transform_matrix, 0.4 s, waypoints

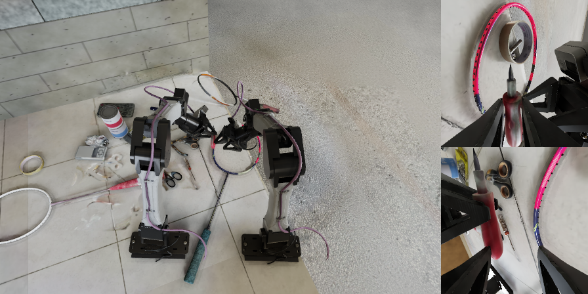R 366 -13 88, -1 74 -68, -5 -68 -74, 48. L 410 24 94, 1 -76 -66, 0 -66 76, 18. Camera -176 -6 970, 51 0 -86, 2 -100 2
right matrix: 0.999 -0.052 -0.015 0.366 -0.025 -0.676 0.737 -0.013 -0.048 -0.735 -0.676 0.088; gripper: 0.048
left matrix: 1.000 0.003 0.008 0.410 0.009 -0.655 -0.755 0.024 0.003 0.755 -0.655 0.094; gripper: 0.018

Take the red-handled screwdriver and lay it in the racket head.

right matrix: 1.000 -0.015 -0.005 0.364 -0.006 -0.646 0.764 0.008 -0.015 -0.763 -0.646 0.088
left matrix: 1.000 0.009 -0.003 0.408 0.004 -0.644 -0.765 0.022 -0.009 0.765 -0.644 0.093; gripper: 0.000
